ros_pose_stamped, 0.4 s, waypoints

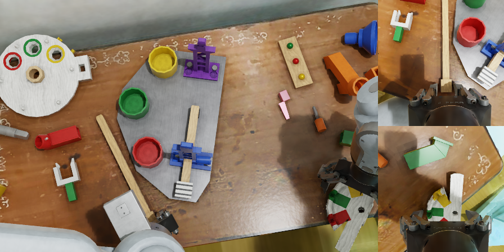R 359 -281 18, -33 -7 -94, -48 -84 23, 90. L 328 82 14, 22 9 -97, 47 -88 2, 35. Camera 308 -7 864, 23 2 -97, 0 -100 -2
right_pose: {position: {x: 0.3594, y: -0.2814, z: 0.0181}, orientation: {x: 0.948, y: -0.269, z: -0.154, w: 0.078}}
right_gripper: {position: 0.0903}
left_pose: {position: {x: 0.3278, y: 0.0824, z: 0.0141}, orientation: {x: -0.963, y: -0.242, z: -0.120, w: 0.019}}
left_gripper: {position: 0.0355}

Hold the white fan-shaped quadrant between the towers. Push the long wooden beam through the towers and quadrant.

right_pose: {position: {x: 0.3597, y: -0.2814, z: 0.0180}, orientation: {x: 0.948, y: -0.268, z: -0.154, w: 0.079}}
right_gripper: {position: 0.0350}
left_pose: {position: {x: 0.3271, y: 0.0818, z: 0.0139}, orientation: {x: -0.963, y: -0.242, z: -0.119, w: 0.019}}
left_gripper: {position: 0.0000}
